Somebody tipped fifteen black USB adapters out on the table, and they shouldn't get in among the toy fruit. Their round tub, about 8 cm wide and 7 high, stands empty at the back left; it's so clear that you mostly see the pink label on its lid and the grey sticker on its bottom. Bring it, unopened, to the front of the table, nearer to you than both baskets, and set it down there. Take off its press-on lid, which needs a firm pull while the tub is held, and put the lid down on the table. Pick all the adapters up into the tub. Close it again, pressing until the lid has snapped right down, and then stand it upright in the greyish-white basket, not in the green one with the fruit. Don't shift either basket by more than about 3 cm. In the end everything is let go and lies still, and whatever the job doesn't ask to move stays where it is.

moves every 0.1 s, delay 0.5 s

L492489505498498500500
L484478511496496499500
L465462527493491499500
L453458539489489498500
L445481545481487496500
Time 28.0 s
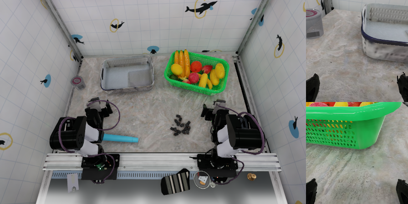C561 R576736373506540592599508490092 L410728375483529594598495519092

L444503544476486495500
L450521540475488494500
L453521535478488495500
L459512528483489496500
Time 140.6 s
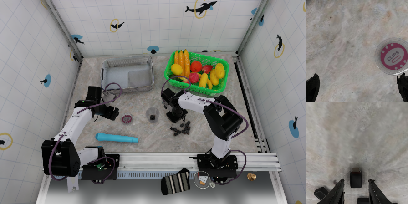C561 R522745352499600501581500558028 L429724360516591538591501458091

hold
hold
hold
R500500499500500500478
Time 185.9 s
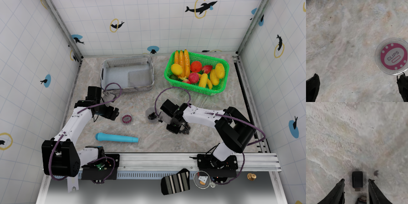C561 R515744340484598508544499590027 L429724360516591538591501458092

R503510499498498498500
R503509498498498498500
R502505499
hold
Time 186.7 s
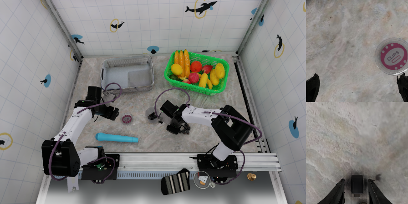C561 R516747340485599507543500590027 L429724360516591538591501458092

R500500500500500500478
R500500500500500500491
R500500500500501500493
R500500500500501500493
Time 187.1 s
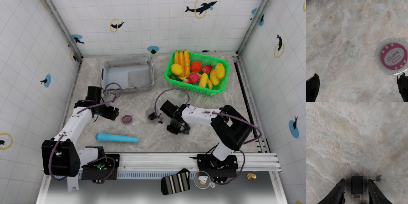C561 R516747340485599507542500591027 L429724360516591538591501458092

R500500500500500500493
R500477500
R500455500
R491430506499503498490
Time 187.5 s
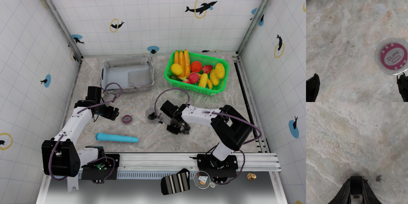C561 R516747340485599507542500591013 L429724360516591538591501458092

R483411512499506497490
R466432522497508493490
R458465526493510488490
R453503526489510483490
R453517525489511483490
R473523513492511485490
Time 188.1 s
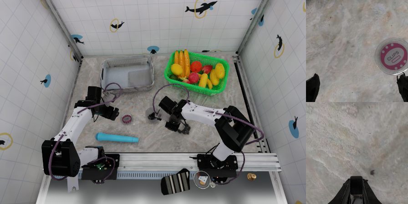C561 R512735343484598508542500591013 L429724360516591538591501458092

R492528502495511487490
R509528490496508488490
R509525490498505491490
R508517491499503493490
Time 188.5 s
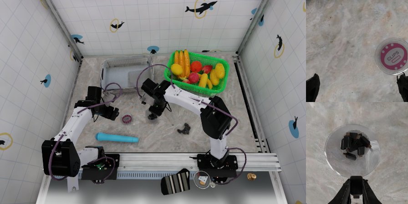C561 R492725357487599505549502587013 L429724360516591538591501458092

R504511494500502495490
R500505497502501496490
R500503497502501497490
R500503497502501497490
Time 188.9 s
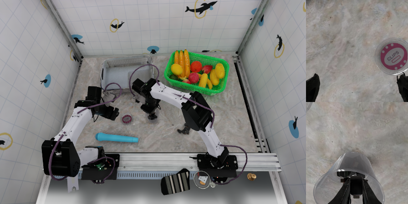C561 R487734361495600499556503583013 L429724360516591538591501458092

R501504496501501496490
R501503496501501497490
R502502498
R502501499
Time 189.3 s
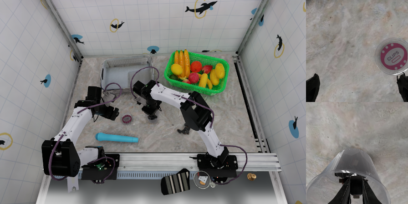C561 R488737360497600498557503582013 L429724360516591538591501458092

R502500500
hold
hold
hold
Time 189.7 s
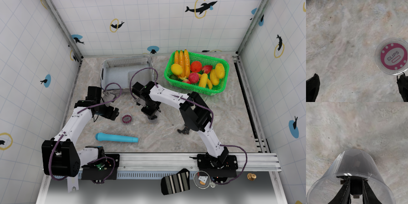C561 R488737359499600499558501581013 L429724360516591538591501458092

hold
hold
R501500499500499499514
R501500499500499499513
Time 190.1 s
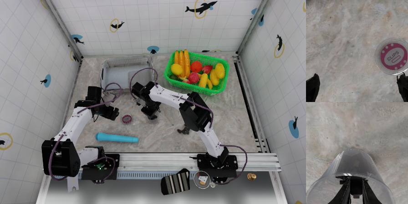C561 R488737359500600500558500581014 L429724360516591538591501458092

R501500499499499499511
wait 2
R500498499
R499475500
R499453500
R515445491501502501500
